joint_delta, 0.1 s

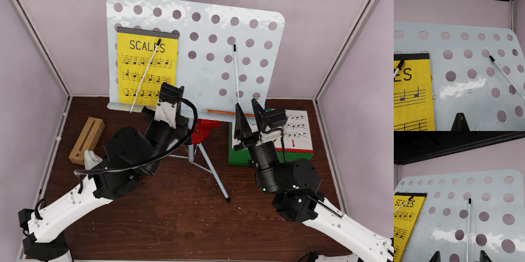R joints 59 77 87 19 34 -15, 281 -124 574, 86 32 39, 36 -93 -3, 37. L joints -64 103 128 -7 -39 18, 309 22 587, 89 -39 22, -37 -92 -12, 0. Camera -123 -12 1113, 53 0 -85, 1 -100 1

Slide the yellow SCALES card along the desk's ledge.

R498625693346648456499 L519564544563423482500
